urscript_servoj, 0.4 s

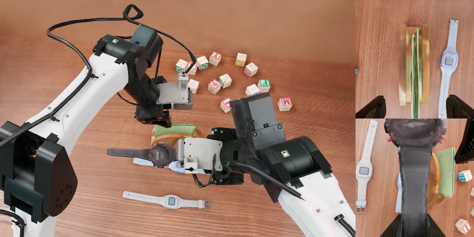R joints 24 79 70 -49 -19 -71, 293 -56 223, 30 50 -81, 92 7 39, 18. L joints -19 126 117 -71 23 64, 416 34 160, 3 -43 -90, -100 -8 1, 47. Camera 40 -17 805, 50 3 -87, 10 -99 2
servoj([0.4184, 1.3856, 1.2236, -0.8636, -0.3342, -1.2319]) # right
rq_move(205) # right
servoj([-0.3401, 2.1971, 2.0385, -1.2436, 0.4069, 1.1233]) # left
rq_move(122) # left

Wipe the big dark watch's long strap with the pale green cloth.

rq_move(255) # right
servoj([-0.3418, 2.2026, 2.0335, -1.2391, 0.4126, 1.1235]) # left
rq_move(121) # left
